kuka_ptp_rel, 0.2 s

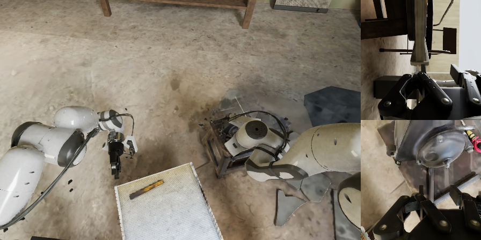R joints 17 18 1 -134 -43 167 -115, 545 -281 85, 34 -5 -94, -14 -99 0, 56. L joints -16 66 9 -79 -34 55 -104, 350 288 53, -96 -27 1, 1 -2 100, 54. Camera 35 -45 978, 58 5 -81, 9 -100 0

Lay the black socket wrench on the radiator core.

R: PTP_REL {A1 1.05, A2 3.30, A3 -1.67, A4 1.95, A5 -1.95, A6 1.48, A7 1.76}
R: GRIP(55.7)
L: GRIP(53.3)
